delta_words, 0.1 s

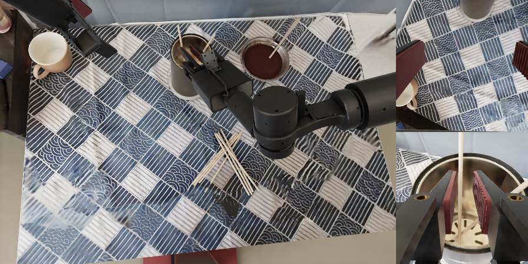R 28 605 371, -37 53 76, 90 -1 44, 17. L -140 436 295, 29 94 19, 54 1 -84, 84. Camera 770, 8 96 26, 100 -8 0

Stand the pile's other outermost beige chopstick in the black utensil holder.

R right 21 up 39 near 25 tipnear 4 tipright 2 open 2 L left 1 down 3 near 2 tipaway 0 open 2
